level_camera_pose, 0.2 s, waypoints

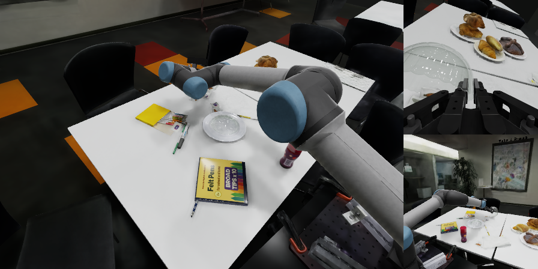R 101 514 859, 72 43 55, 69 -30 -66, 8. Camera 605, 5 71 70, 100 -7 0
R525629465572543555569470434008

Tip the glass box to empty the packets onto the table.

R529629469575533558566470432000
